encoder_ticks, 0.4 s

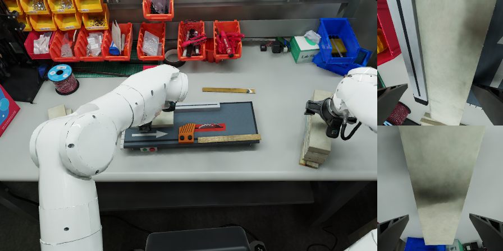R joints 68 -53 -94 -93 -17 -32 19, 516 -432 119, 43 -16 -89, 35 94 0, 80. L joints -36 -89 59 -70 -56 44 -49, 592 168 82, 34 39 -86, -93 3 -35, 81. Camera -19 0 874, 57 0 -82, -5 -100 -4
2821,1444,980,986,1854,1685,2266,80,1640,1038,2720,1257,1407,2544,1490,81

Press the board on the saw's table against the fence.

2859,1434,971,972,1867,1666,2279,81,1630,1022,2746,1257,1374,2530,1504,81
